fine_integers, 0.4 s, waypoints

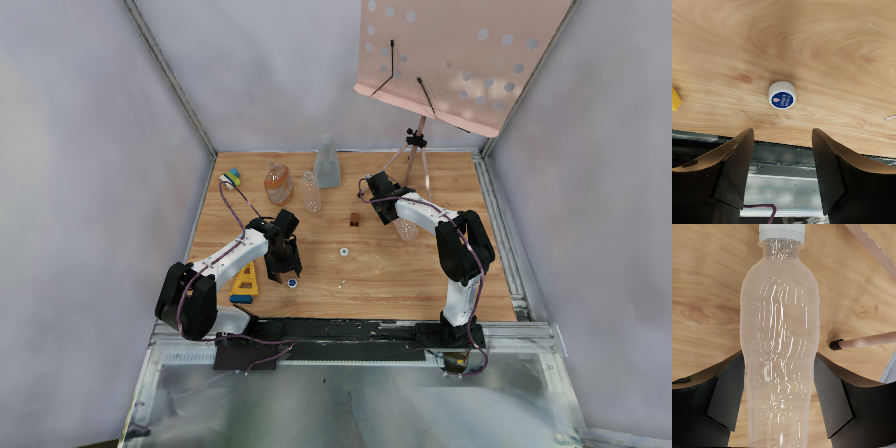R 404 -179 71, 56 -23 -80, 32 -83 46, 58. L 172 190 70, 6 -3 -100, 29 -96 4, 52. Camera -146 8 964, 49 3 -87, 1 -100 -3
40419,-17909,7079,25922,6339,7246,5835,17218,19019,6995,30736,4518,800,5220

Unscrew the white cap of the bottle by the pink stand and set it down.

38776,-13324,9530,25538,12220,11002,1728,21281,18761,12432,29260,-3569,5940,6286
